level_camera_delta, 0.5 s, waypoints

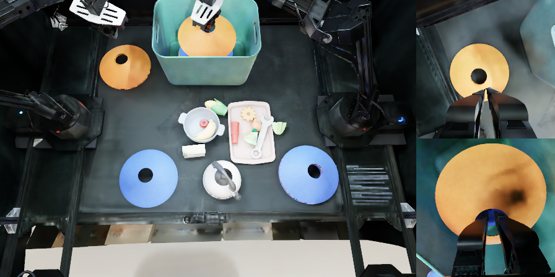R 3 637 565, -10 99 5, 44 0 90, 7. L -286 631 536, 7 98 17, 95 -1 -33, 0. Camera 814, 1 95 31, 100 -1 0

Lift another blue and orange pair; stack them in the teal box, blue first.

R491546497501498501493 L485561500499500501500
